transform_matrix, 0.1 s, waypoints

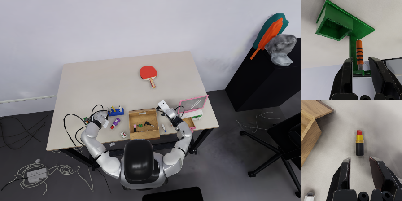R 402 -171 44, 53 7 -84, 52 -81 26, 27. L 344 346 74, 20 62 -76, -95 31 1, 23. Camera -134 -40 1051, 54 -2 -84, -5 -100 -1
right matrix: 0.671 0.517 0.531 0.402 0.576 -0.815 0.065 -0.171 0.466 0.262 -0.845 0.044; gripper: 0.027
left matrix: -0.242 -0.949 0.199 0.344 -0.721 0.314 0.618 0.346 -0.650 0.006 -0.760 0.074; gripper: 0.023

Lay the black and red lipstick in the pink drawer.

right matrix: 0.661 0.514 0.547 0.407 0.572 -0.817 0.076 -0.168 0.486 0.263 -0.834 0.052
left matrix: -0.238 -0.951 0.199 0.344 -0.722 0.310 0.618 0.346 -0.650 0.003 -0.760 0.074; gripper: 0.024
